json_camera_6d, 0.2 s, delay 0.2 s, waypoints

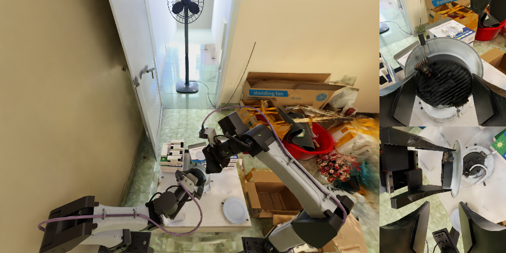R 81 162 597, -63 46 63, 50 -38 78, 42. L 33 220 664, 59 -61 52, 80 48 -35, 75. Camera 837, 0 -69 -72
{"right": {"position": [0.081, 0.162, 0.597], "rotation": [-0.593, -0.805, -0.008, 0.501, -0.376, 0.780], "gripper": 0.042}, "left": {"position": [0.033, 0.220, 0.664], "rotation": [0.035, -0.632, -0.774, 0.804, 0.478, -0.354], "gripper": 0.075}}

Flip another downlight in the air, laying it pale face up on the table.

{"right": {"position": [0.076, 0.172, 0.615], "rotation": [-0.591, -0.806, -0.019, 0.495, -0.381, 0.781], "gripper": 0.041}, "left": {"position": [0.029, 0.213, 0.659], "rotation": [-0.006, -0.621, -0.784, 0.812, 0.454, -0.367], "gripper": 0.061}}
